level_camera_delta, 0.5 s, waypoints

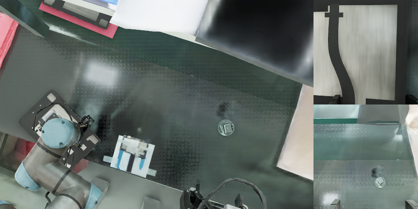R 126 702 -153, 14 88 46, 95 1 -32, 88. L -275 1123 -58, -7 100 -7, 69 10 72, 88. Camera 1129, 0 100 4, 100 0 0

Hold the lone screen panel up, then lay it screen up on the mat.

L466500483500511500500
